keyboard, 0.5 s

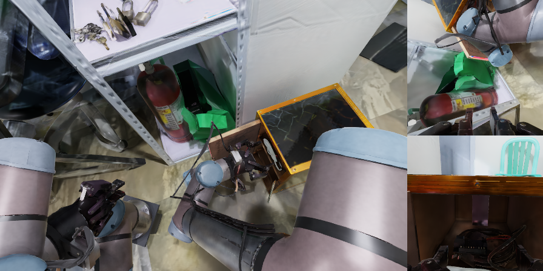R 142 745 261, 89 25 38, 39 -1 -92, 88. L -270 474 89, 26 71 66, -21 71 -68, 26. Camera 1061, -12 90 42, 99 13 0

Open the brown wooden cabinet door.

R> d14 f6 w6 e1 l1 L> x1
